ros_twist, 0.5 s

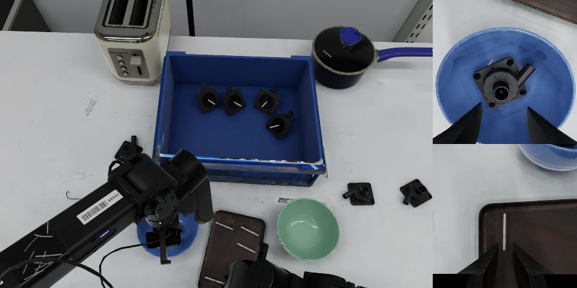R 98 10 29, 17 61 -77, 96 -27 0, 14. L 203 140 89, 3 4 -100, -99 -14 -3, 39. Camera 41 32 776, 44 1 -90, 3 -100 0

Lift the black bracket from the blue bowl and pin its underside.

right_twist: {linear: {x: 0.006, y: 0.024, z: -0.021}, angular: {x: -0.01, y: 0.00, z: -0.01}}
right_gripper: {position: 0.014}
left_twist: {linear: {x: 0.001, y: 0.003, z: -0.044}, angular: {x: 0.03, y: -0.10, z: 0.00}}
left_gripper: {position: 0.038}
